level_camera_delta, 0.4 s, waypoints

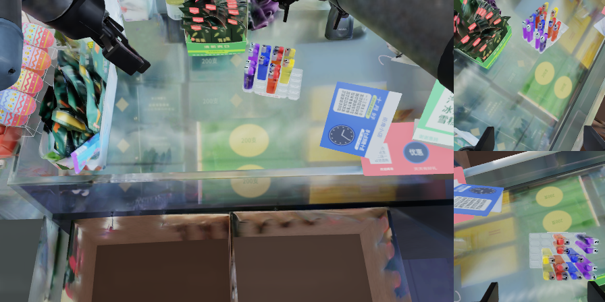R 160 540 546, 0 100 -1, -98 0 19, 88. L -145 502 444, 38 89 25, 56 0 -83, 88. Camera 751, 1 89 46, 100 -1 0

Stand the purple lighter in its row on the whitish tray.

done
